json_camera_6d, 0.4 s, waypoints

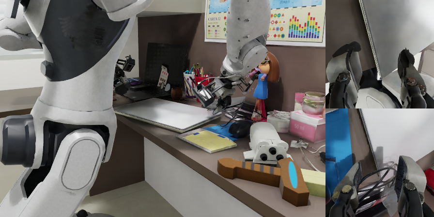R 167 -3 1004, -32 70 64, -51 -70 50, 46. L -158 -85 1240, 60 80 -6, 46 -41 -79, 46. Camera 337, 0 -96 -27
{"right": {"position": [0.167, -0.003, 1.004], "rotation": [-0.793, 0.165, -0.586, -0.515, -0.696, 0.501], "gripper": 0.046}, "left": {"position": [-0.158, -0.085, 1.240], "rotation": [0.655, -0.440, 0.614, 0.463, -0.409, -0.787], "gripper": 0.046}}

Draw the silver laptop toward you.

{"right": {"position": [0.173, -0.003, 1.021], "rotation": [-0.789, 0.163, -0.593, -0.486, -0.756, 0.438], "gripper": 0.045}, "left": {"position": [-0.154, -0.069, 1.224], "rotation": [0.665, -0.320, 0.675, 0.507, -0.470, -0.723], "gripper": 0.045}}
